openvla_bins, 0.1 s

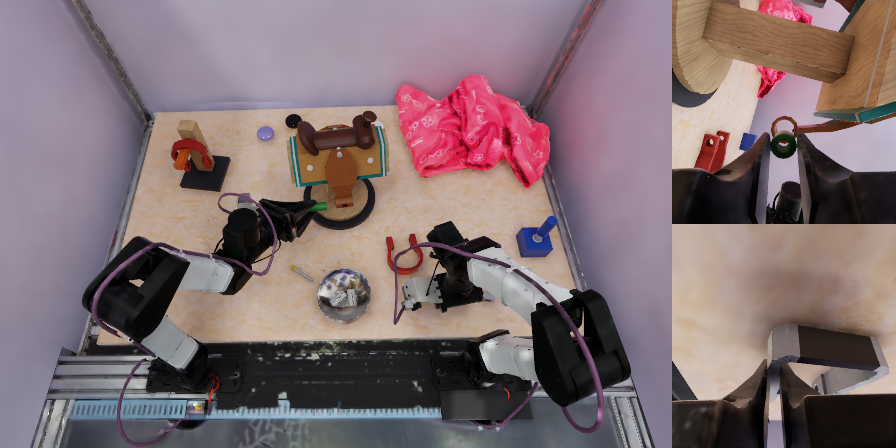R 299 168 964, 11 47 87, -16 -86 49, 8. L -60 -39 963, 55 -61 56, -6 -70 -71, 19. Camera 951, -3 -49 -87

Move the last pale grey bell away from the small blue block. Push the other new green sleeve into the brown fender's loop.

128 128 128 128 128 128 0 128 128 128 128 128 128 20
